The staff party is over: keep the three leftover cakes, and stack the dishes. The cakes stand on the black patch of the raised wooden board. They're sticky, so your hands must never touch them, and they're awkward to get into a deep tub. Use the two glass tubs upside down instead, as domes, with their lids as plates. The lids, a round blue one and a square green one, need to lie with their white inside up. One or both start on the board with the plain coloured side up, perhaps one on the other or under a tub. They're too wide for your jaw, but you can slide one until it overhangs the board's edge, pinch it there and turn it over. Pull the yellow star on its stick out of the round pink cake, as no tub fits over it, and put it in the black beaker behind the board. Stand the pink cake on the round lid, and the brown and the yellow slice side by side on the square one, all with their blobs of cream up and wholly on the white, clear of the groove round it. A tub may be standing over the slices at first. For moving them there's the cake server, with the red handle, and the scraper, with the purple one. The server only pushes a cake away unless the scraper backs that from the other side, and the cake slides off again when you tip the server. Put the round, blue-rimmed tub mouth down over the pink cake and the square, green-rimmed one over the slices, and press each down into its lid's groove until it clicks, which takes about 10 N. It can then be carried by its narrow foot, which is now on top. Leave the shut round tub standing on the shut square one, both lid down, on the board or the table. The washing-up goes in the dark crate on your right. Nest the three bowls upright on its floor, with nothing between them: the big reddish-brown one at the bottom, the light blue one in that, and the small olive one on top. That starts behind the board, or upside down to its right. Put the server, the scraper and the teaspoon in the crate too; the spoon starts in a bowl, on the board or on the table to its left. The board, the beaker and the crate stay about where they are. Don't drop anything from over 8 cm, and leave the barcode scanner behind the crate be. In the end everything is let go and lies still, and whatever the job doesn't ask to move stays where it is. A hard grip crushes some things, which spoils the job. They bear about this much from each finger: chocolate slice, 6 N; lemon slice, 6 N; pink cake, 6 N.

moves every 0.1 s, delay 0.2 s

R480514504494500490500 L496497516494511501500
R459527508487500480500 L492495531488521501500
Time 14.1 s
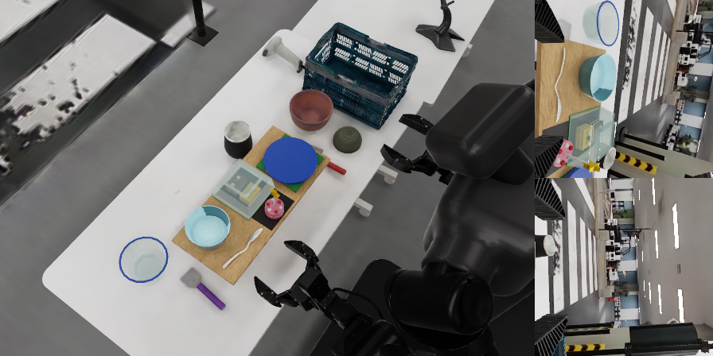C560 R573757436417489554554504584102e686723370 L498787363432530567566484573102e590738258

R451523509486501478500e497518524 L486485537487524503500
R449521509486501478500e486538536 L487485538487525503500
R445522507486499478500 L486486538487525503500
R443524508485499476500e430576535 L485486538488524503500
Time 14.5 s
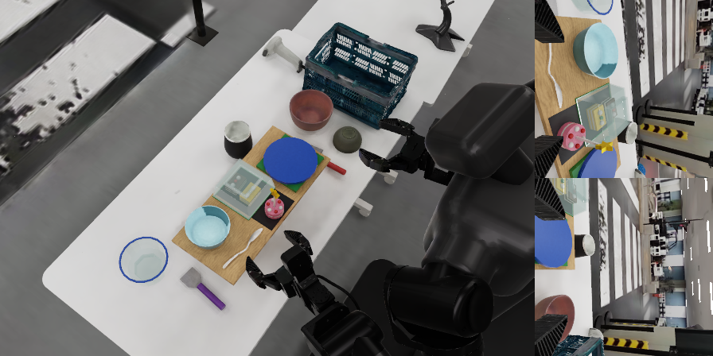C560 R557771440420527554557504582102e682730375 L496786376458544579587496549102e569743257

R440525510484500475500e394583538 L487488539488524503500
R434526510483499472500e357578538 L487492538487525503500
R429526510482498471500e338559554 L486494538486525503500
R425526511482498469500e335531575 L486495538486525503500
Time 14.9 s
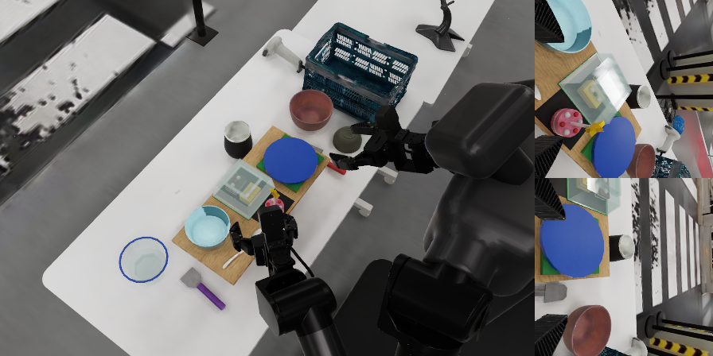C560 R541784443434558547560504580102e659749387 L493783391486559580599505514102e537744267

R429516513485496473500e361504581 L486497538486524503500
R436516514486495474500e381484576 L485500537486524503500
R449510513489496480500e409478561 L486501537486524502500
R463504513492498486500e438477544 L485502536485524502500
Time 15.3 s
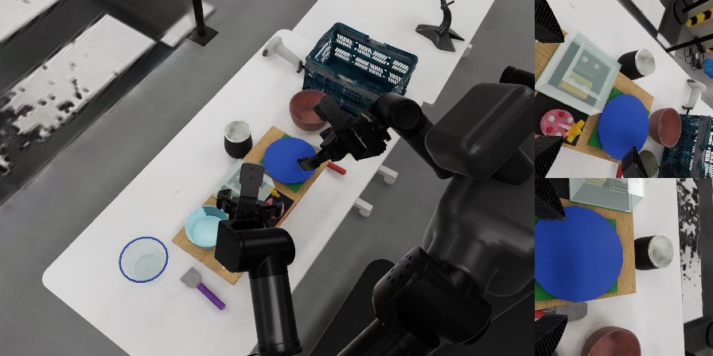C560 R523796444456584532561502580102e621759404 L489782407512574567597507476102e510735288

R484501507497499494500 L486502532487521503500
R498503502 L486503527489518503500
L489504516492512501500
Re509497518 L491502509495506501500
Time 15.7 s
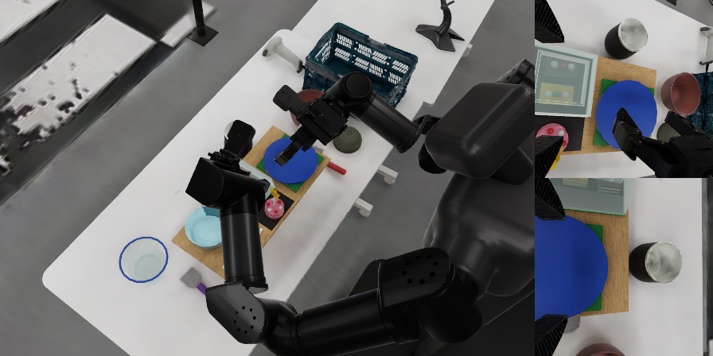C560 R513797447466591525559500581102e604754418 L486783421528584546583502445102e498724311

Re509498518 L494502503497502501500
R502501502 L499501502
hold
hold
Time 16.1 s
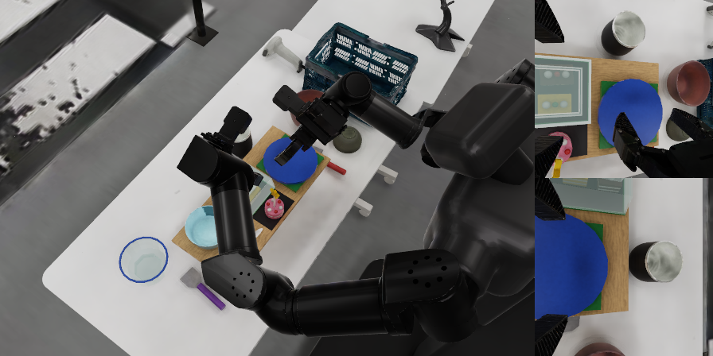C560 R513797447466591525559500581102e605753421 L484783423530586540580500440102e497720320

hold
hold
hold
hold
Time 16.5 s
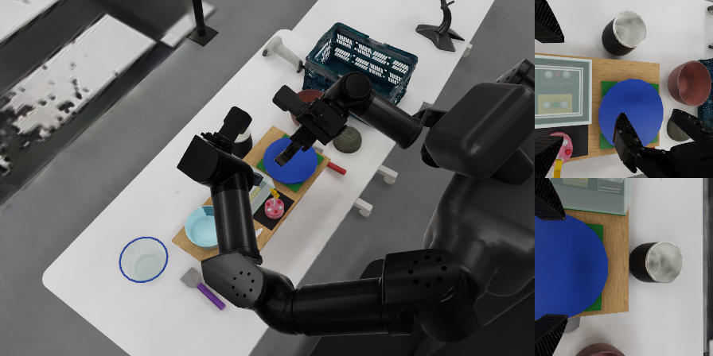C560 R513797447466591525559500581102e605753421 L484783423530587540580500440102e497720320

hold
hold
hold
R481506514500500500478 L501513500
R463512527500500500478 L503527499
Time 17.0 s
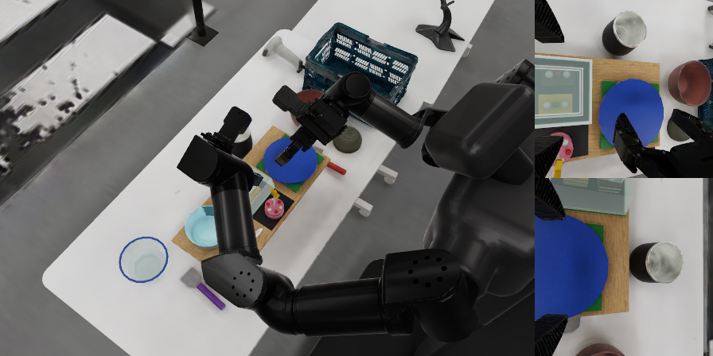C560 R513797447466591525559500581102e604752423 L484783423530587540580500440102e498721320

R459513532500501500463 L505533498
R461515529500500500473e473469533 L504530499
R477516517501500499483e486478526 L502522501
R493516510502500498493 L501517499
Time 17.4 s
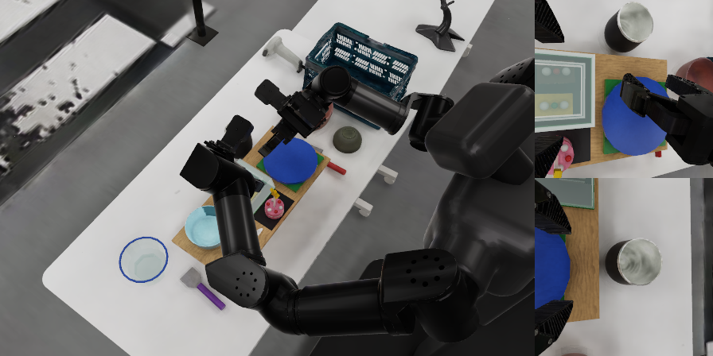C560 R497803458465591523559502580066e596745431 L485794424530586540580501440102e500723321

R498520499 L500509499500500500460
R499520501 L500504499500500500460
R504512497 L500501500500500500460
R509504493 L500501500500500500460
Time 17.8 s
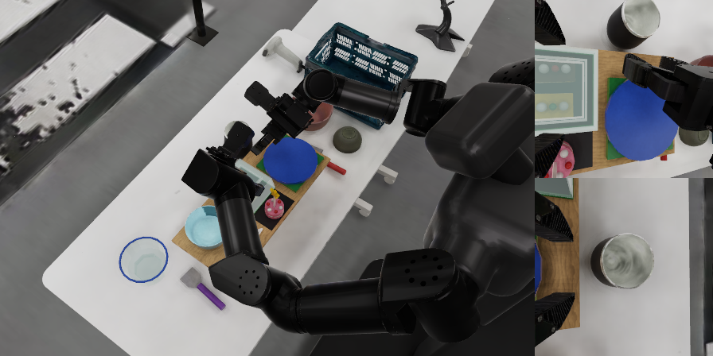C560 R495810461466591525560500580060e594741436 L485798424530587540580500440083e501725322

R511501492e515505506 L500501500500500500460
R512501492e516504507 L500501500500500500460
R513501493 L500501500500499500460
R513502489
